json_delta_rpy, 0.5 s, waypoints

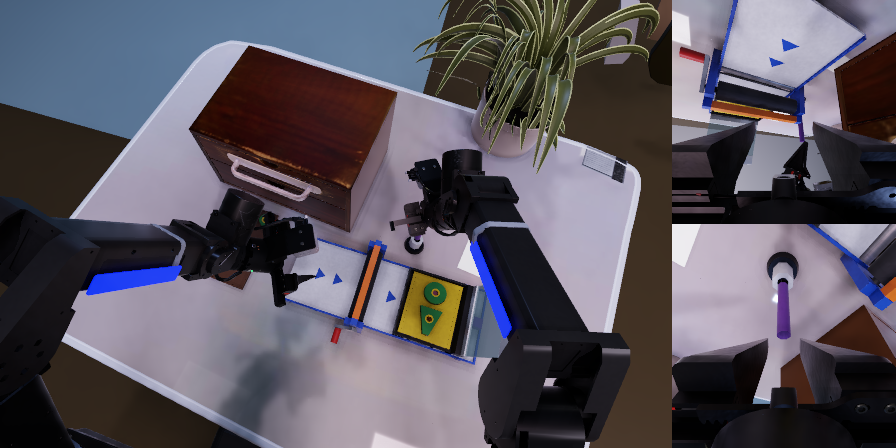R 555 -84 134, 31 20 -93, -51 86 1, 30. L 394 104 147, 34 -61 -71, 87 49 -1, 60. Camera 225 -25 803, 36 14 -92, 32 -95 -2

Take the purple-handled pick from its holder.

{"right": {"position": {"x": -0.7, "y": 0.5, "z": -31.0}, "rotation": {"roll": -0.3, "pitch": 0.0, "yaw": 0.0}}, "left": {"grip": 0.67}}
